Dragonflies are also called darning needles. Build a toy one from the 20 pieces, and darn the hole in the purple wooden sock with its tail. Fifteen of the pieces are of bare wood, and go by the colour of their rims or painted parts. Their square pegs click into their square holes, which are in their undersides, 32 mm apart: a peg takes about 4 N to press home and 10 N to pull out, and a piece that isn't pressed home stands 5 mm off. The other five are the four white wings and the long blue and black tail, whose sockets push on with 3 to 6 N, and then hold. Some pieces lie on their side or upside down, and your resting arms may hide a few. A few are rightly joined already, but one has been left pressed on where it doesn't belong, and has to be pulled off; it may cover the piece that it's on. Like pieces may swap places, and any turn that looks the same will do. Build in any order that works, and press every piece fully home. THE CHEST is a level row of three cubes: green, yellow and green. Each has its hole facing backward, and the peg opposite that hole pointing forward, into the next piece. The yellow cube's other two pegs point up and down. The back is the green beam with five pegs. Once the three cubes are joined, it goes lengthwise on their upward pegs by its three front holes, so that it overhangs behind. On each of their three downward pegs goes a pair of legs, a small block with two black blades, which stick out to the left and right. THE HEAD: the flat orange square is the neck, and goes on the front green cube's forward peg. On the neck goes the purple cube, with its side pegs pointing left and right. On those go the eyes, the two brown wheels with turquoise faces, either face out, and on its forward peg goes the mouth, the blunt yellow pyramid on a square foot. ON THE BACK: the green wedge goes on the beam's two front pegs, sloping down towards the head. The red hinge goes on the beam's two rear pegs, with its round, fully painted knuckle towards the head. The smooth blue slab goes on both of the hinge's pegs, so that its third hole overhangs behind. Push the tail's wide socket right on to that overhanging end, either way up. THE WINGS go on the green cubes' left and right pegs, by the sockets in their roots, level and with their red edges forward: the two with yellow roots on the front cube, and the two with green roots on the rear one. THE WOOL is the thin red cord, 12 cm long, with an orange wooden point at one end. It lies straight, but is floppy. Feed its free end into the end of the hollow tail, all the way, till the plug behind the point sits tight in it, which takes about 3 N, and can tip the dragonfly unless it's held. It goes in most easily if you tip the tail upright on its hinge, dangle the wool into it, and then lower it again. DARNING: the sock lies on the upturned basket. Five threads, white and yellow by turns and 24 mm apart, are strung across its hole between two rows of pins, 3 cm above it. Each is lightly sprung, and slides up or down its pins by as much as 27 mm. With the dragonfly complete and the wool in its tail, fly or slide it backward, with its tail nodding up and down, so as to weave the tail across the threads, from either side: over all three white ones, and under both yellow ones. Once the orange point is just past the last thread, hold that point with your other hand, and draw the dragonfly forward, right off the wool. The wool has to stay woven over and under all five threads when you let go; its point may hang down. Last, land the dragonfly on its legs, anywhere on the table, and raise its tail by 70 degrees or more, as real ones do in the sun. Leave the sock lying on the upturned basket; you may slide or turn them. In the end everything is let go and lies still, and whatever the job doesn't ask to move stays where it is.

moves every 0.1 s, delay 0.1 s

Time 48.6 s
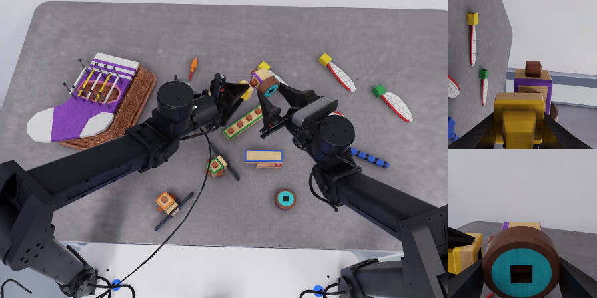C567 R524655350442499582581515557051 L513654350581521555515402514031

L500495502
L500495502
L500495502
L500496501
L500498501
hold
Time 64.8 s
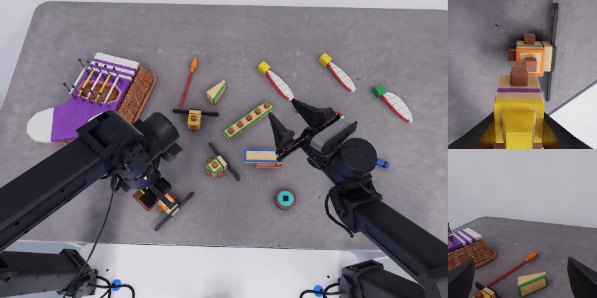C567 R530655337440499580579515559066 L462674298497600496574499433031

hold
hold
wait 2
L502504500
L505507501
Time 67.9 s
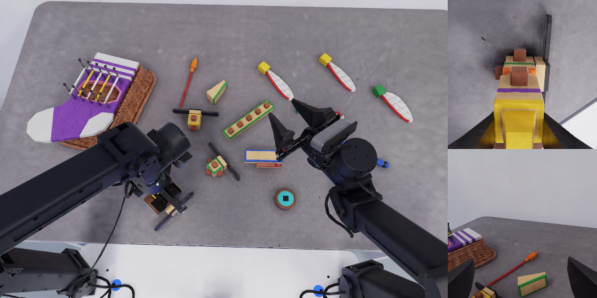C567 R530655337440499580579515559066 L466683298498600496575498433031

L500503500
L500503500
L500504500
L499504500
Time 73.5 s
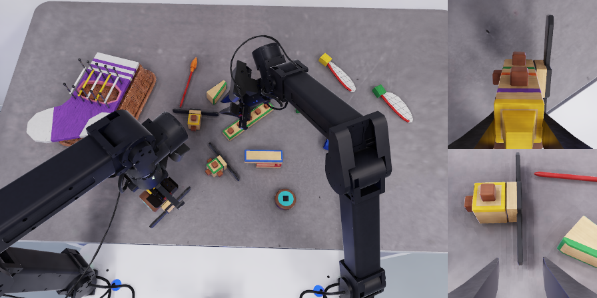C567 R500693361430571508510498599031 L466674298498600495575498433031

R499502498
R499502498
R499502498
R498501498
R498500498
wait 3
R496503500
R493506500
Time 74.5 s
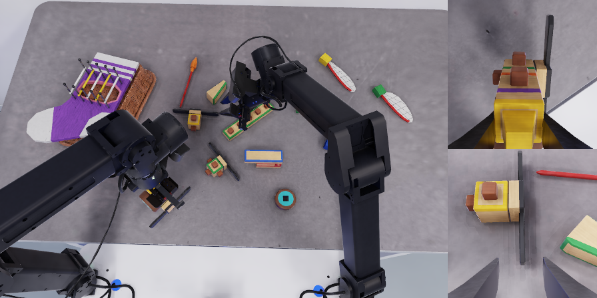C567 R500694360430571508509499600031 L466674298498600495575498433031

R487512501
R484515503500499501500
R482517504
R483516504
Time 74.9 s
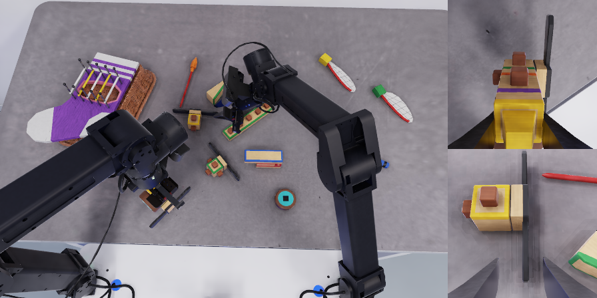C567 R493701360429570505507500600031 L466674298498600495575498433031

R486513504
R489510505
R494505504
R498502503
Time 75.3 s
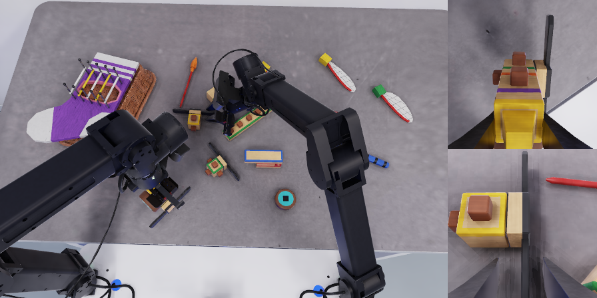C567 R490704361429570505507500600031 L466674298498600495575498434031

R500500503502501500468
R501500503501501500468
R501500502501501499483
R501499502
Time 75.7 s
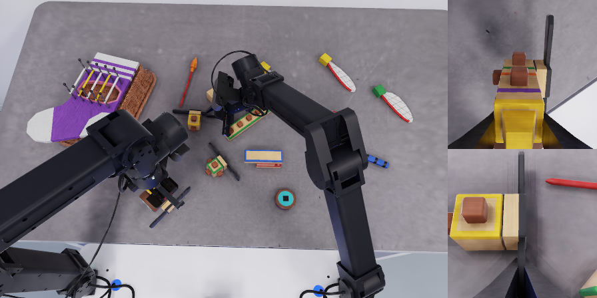C567 R489704361429570506507499600004 L466674298498600495575498434031

R501500502
R501500502
R501497502
R501495502
R501489502
R500483502
R500476502
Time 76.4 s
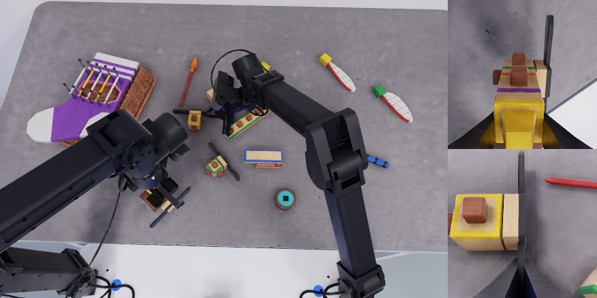C567 R490702361429571506507499600004 L466674298498600495575498434031

R500473502
R500482501
R501492500
R501498500
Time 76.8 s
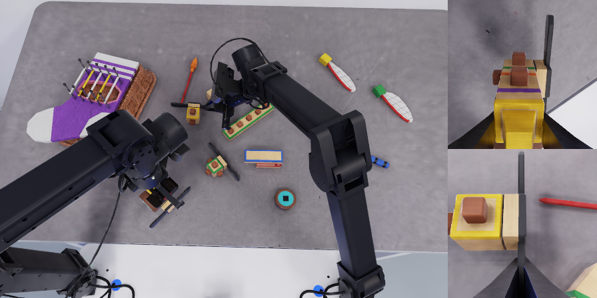C567 R489696361429570506507498600004 L466674298498600495575498434031

R500498500
R500497501
R500497501
R501497501
R501497501
R500497501
R500497502
R501497501
R501497501
R501497501
R500497502
R500497502
R500497501
R500497501
R500497502
R500497501
R500497501
R500497501
R500498501
R500498501
R500498501
R500498501
L495498503503497499490
L490497507505495497490
L481494513510490495490
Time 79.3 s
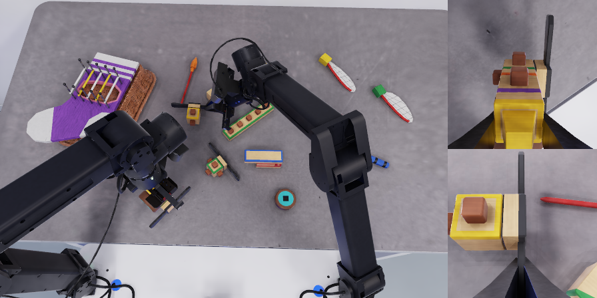C567 R490696361430571506508499600004 L464673298500600497576498435031

L476493518514487493490
L469491524518484492490
L465490528521482491490
L468490527520483491490
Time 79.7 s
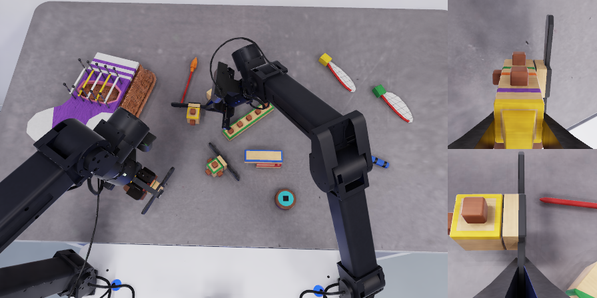C567 R490696361430571507508499600004 L453670306509598517589500453031

L473490524518486492490
L480492520514490494490
L485493517511492495490
L491495512508495496490
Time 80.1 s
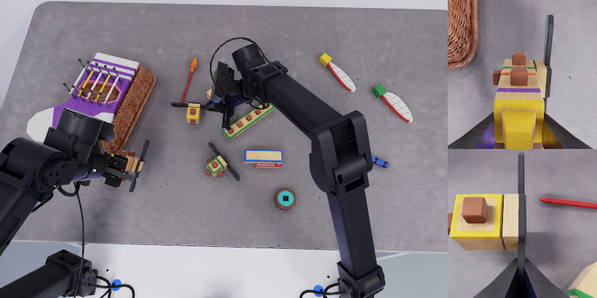C567 R490696361430571507508498600004 L443668313512593536595500470031

L495496509507497497490
L499497506505499498490
L501497505503501499490
L501498504
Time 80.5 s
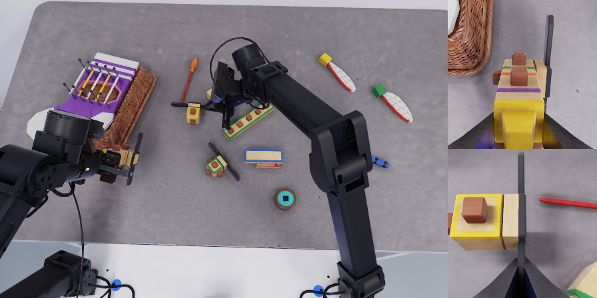C567 R490696361430571507508498600004 L441667314513591540596499472031

L501498504
L501497504
L502497504
L502498504
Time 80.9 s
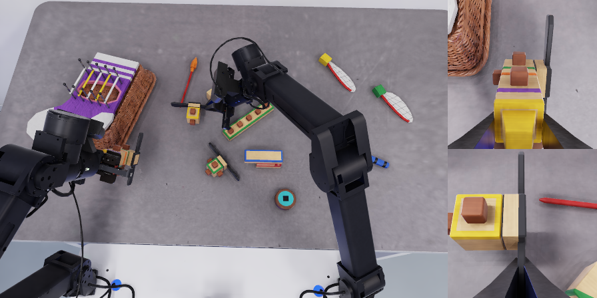C567 R490695361430571507509498600004 L441667314513591540596499472031

L501498504
L501497504
L501498504
L501498504
L502497503
L502497503
L501498504
L501498504
L501497504
L501497504
L501498504
L501498503
L501498503
L501498504
L501498504
L501497503
L502498503
L502498503
R505496496501503498496 L501498504
R511492491503506496496 L501498504
R519484484505511493496 L501498504
R524480480507516490496 L501498504
R531475476509520487496 L501498504
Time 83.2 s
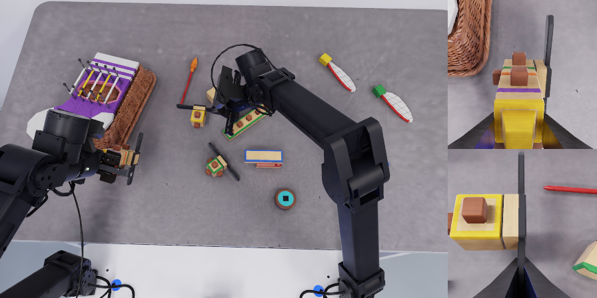C567 R497688353440577522522490597004 L441667315513591540596499472031

R535473473510523485496 L501498503
R539472472511525484496 L507495502499498497490
R540472471511526483496 L513491502496497495490
R542472470510526483496 L525485503491494490490
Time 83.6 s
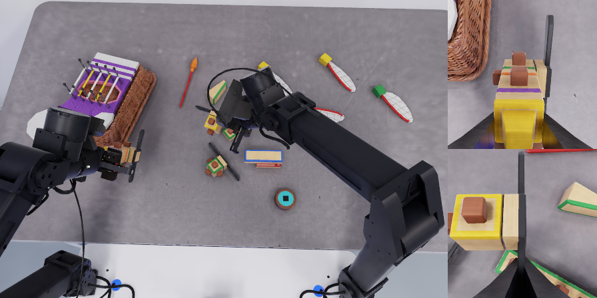C567 R508678342463581545543472586004 L443665316515591540596496473031

R543473469509526483496 L533482503487491487490
R544473468509527483496 L542477504484488483490
R545473467510527483496 L547475503481486481490
R542476470509524484496 L549473503480486480490
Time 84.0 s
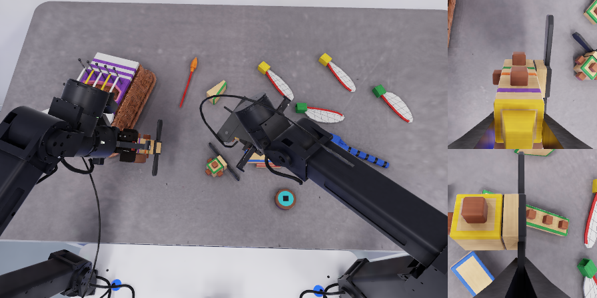C567 R521666329496578562558451565004 L459656319529592526596473488031

R538479474507522486496 L549474502479486480490
R528481481506517489496 L549473503479486480490
R521480485506514491496 L550473503479486480490
R510484492505509494496 L551474503479486480490
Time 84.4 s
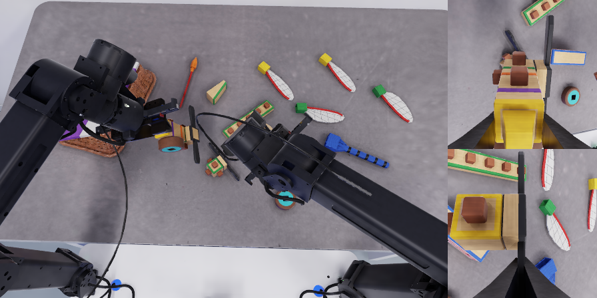C567 R530657320521572566563438547004 L480643323552585510583447516031

R503489497503505497496 L551475503479486480490
R502495500501502498496 L547480502480488483490
R503497500 L543483502482490485490
R503499501 L535493502487493489490
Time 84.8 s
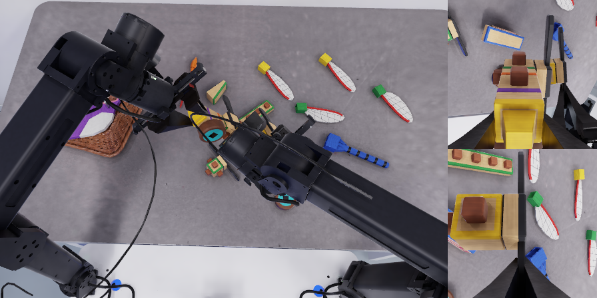C567 R530656320523571566563437546004 L495637325566575501569439538031

R503499501 L530500501491495493490
R503499501 L520505501495497496490
R503498501 L513507500497499498490
R503498501 L506505500
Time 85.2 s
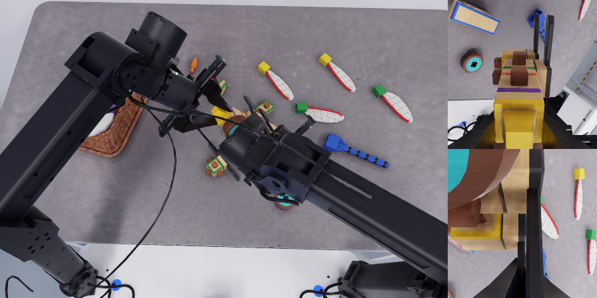C567 R530656320523571566563437546004 L503637325571571499563438546031

R503499501 L504502500
R503499501 L502502500
R503499501 L502502499
R503499501 L502502499
R503499501 L502502499
R503499501 L502501499
R503499501 L502501499
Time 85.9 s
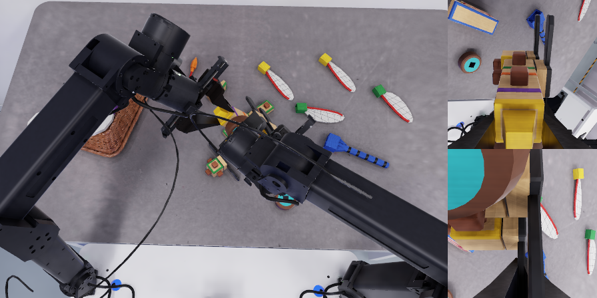C567 R530655320524571567563436545004 L503638325571571499563437546031

L501501499
hold
L501501499
L501501499
L501501499
L501501499
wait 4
R499498501
R498496503500501500496
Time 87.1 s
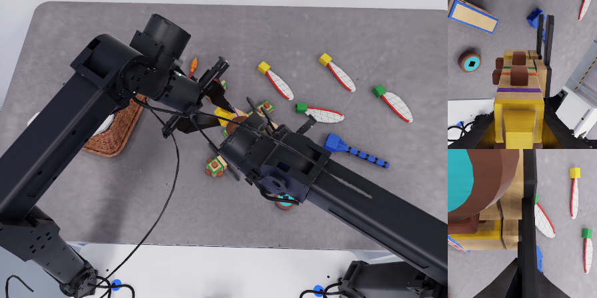C567 R530655320525570566562436545004 L504638325571570498563438546031

R498496502
R499498501
hold
hold
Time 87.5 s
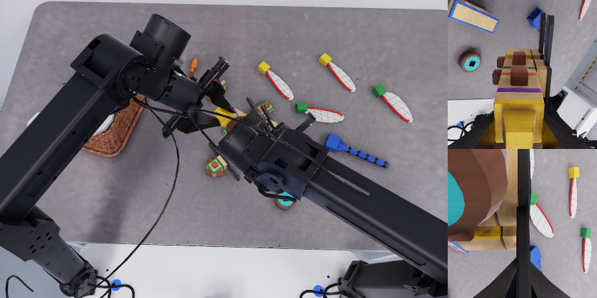C567 R530655320525570566563436544004 L504638325571571498563438546031

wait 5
R500498500499500501496
R500497499
R498498499
R497499498
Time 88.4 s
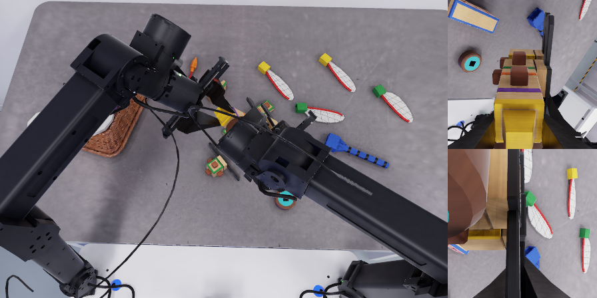C567 R530653321525570566563436544004 L504638325571571498563438546031

R496499498
R496499498
R495498499500500502496
R493497500500500503496
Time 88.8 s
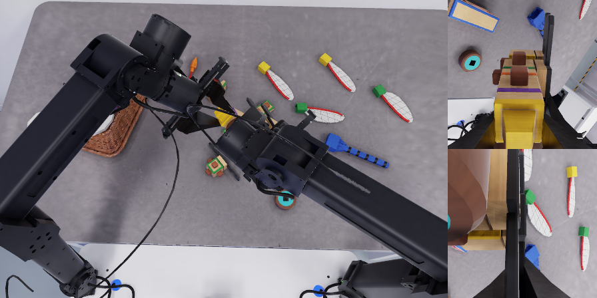C567 R530653320526571565563436544004 L504638325571570498563438546031

R493497500501499503496
R493498500501499503496
R493498500501499503496
R493498500501499503496
R493498501501499504496
R493498501501499504496
R493498501501499504496
R494498501501499504496
R493498501501499504496
R494498501501499503496
R494498500501499503496
R494498500501499503496
R494498500501499503496
R494498500501499503496
R494498500501499503496
R494498501501499503496
R495498501501499503496
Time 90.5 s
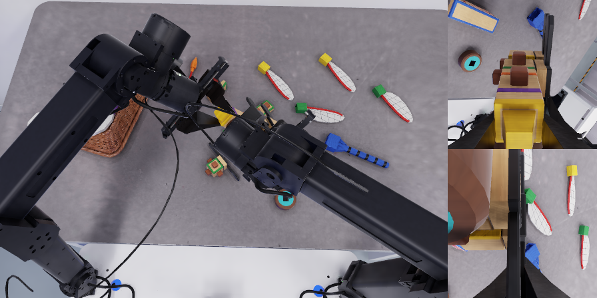C567 R529653320527571565563436544004 L504638325571571498563438546031

R496499501
R496499501
R496499501
R496499501
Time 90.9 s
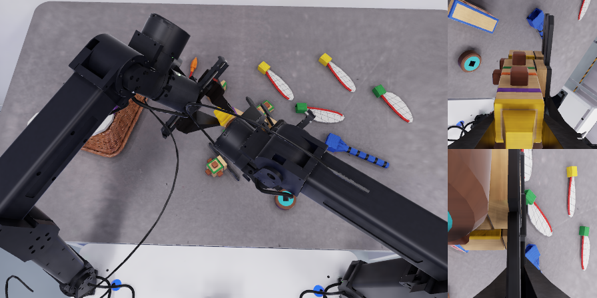C567 R529653320526571565563436544004 L504638325571570499563438546031

R495500500
R495501499501498502496
R494502498 L502501500
R494501498 L502501500
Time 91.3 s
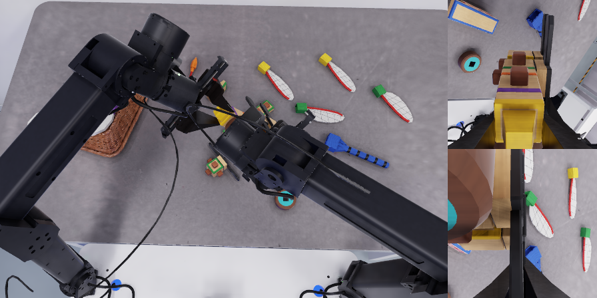C567 R527652320523570567564437544004 L503638325571571499563438546031

R499503498
R500503498
R502503499
R503502500
R502502499
R501502499
R501502499
R501502499
R501502499
R501502499
R501502499
R501502499
R501502499
R501502499
R501502499
R500502499
R500501499
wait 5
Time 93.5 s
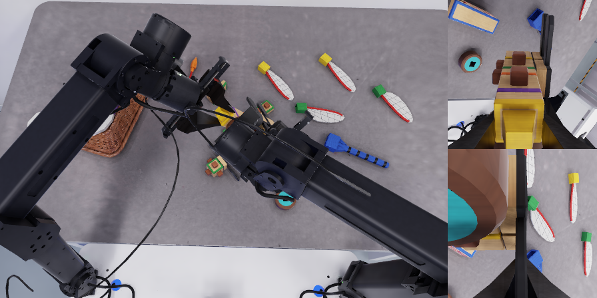C567 R528652320523570567564437544004 L504638325571571498563438546031

R498499500 L500501499
R496496501500501502496 L500502499
R495495502 L501502499
R495495503501501504496 L501502499500500501490
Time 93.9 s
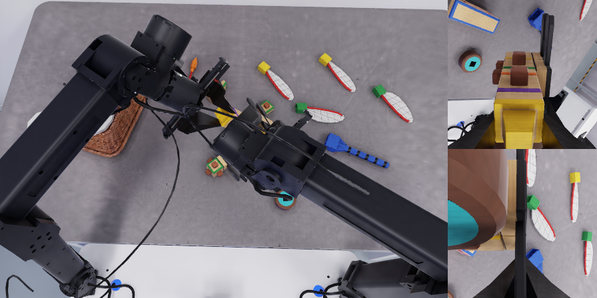C567 R527652320524571566563437545004 L504639325571570498563438546031

R493494503502501505496 L501504499
R491493504503500506496 L501505499499501502490
R490492505504501507496 L502507498
R489491506505501509496 L502508497498501502490
